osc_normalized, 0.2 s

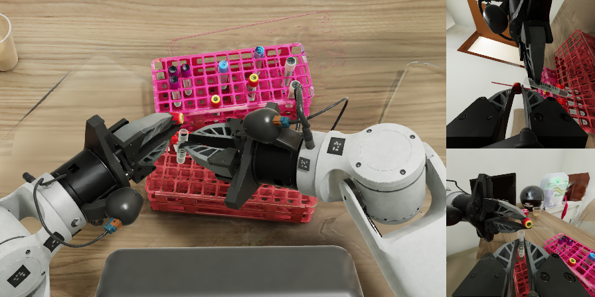R 358 52 183, 33 89 -31, 93 -37 -8, 11. L 375 66 210, 69 -72 -9, -25 -12 -96, 14. Camera 6 -4 859, 45 1 -89, 0 -100 -1

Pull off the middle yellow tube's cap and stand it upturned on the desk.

[-0.036, 0.064, -0.067, -0.063, -0.002, -0.081, 1.00, -0.091, 0.037, -0.085, 0.499, -0.235, -0.069, 1.00]
